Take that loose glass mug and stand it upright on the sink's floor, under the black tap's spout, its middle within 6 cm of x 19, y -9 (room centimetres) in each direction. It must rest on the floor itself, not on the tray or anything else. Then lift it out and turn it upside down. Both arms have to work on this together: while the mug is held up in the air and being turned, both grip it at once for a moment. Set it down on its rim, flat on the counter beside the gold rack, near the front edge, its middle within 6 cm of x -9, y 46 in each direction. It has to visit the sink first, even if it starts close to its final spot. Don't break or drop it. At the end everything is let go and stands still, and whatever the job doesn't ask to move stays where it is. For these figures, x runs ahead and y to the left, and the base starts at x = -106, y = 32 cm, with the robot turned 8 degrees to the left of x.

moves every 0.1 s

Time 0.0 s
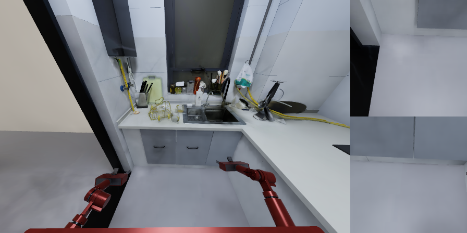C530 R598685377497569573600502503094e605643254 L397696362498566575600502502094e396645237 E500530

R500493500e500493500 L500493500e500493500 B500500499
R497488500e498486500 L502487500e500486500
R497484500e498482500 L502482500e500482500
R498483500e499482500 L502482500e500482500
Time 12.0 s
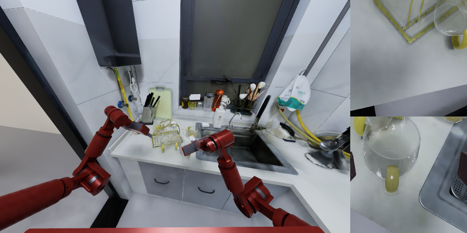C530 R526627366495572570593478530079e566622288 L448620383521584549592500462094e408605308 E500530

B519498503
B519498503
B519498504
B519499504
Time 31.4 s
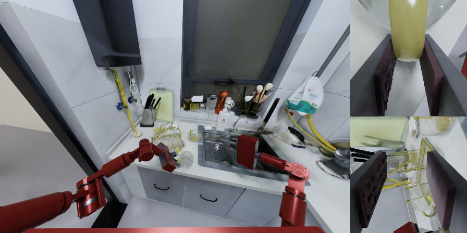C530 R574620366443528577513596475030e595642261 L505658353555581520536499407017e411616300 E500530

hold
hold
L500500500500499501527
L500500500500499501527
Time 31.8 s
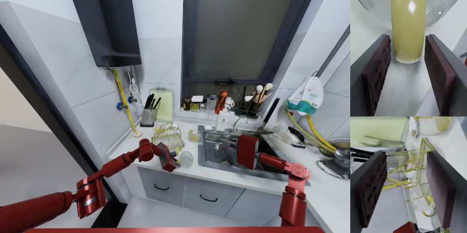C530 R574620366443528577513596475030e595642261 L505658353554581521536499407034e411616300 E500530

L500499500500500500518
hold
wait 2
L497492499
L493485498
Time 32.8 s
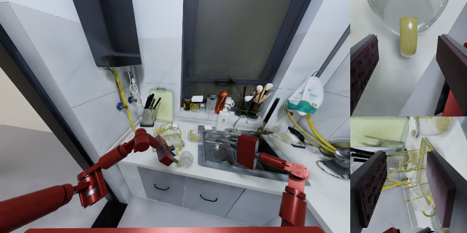C530 R574620366443528577513596475030e595642261 L501641352551584519535500406043e411609305 E500530

L498468499499502504500
L499475500499501503500
L500488500
L500496500
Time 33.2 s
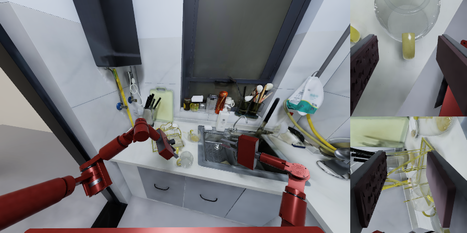C530 R574620366443528577513596475030e595642261 L501632352549585518533500406043e414601309 E500530

hold
hold
hold
hold
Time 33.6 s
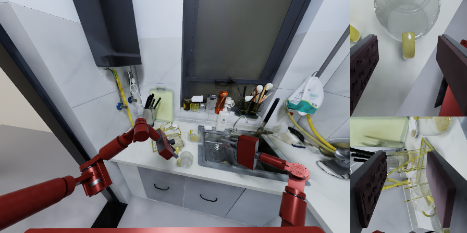C530 R574620366443528577513596475030e595642261 L501632352549585518533500406043e414601309 E500530

hold
hold
hold
hold
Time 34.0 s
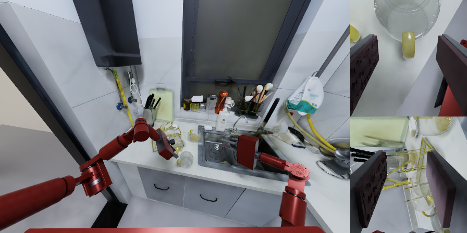C530 R574620366443528577513596475030e595642261 L501632352549585518533500406043e414601309 E500530

hold
hold
hold
hold
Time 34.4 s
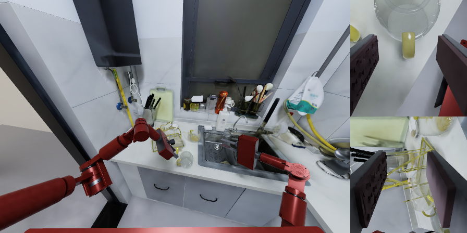C530 R574620366443528577513596475030e595642261 L501632352549585518533500406043e414601309 E500530

done
